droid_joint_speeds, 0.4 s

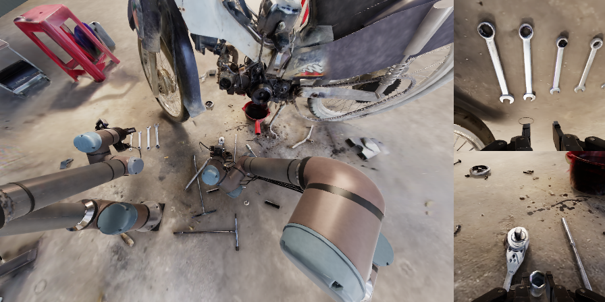R joints 147 -49 102 -169 -129 -127, 405 88 36, 70 -6 -71, -8 -100 1, 21. L joints 88 -91 147 -188 -75 -15, 465 661 155, 66 24 -71, -34 94 0, 29. Camera 72 -2 782, 41 8 -91, 8 -100 -6

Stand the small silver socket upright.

[0.00, 0.00, 0.00, -0.01, 0.00, 0.00, 0.55, 0.00, 0.00, 0.00, 0.00, 0.00, 0.00, 0.66]
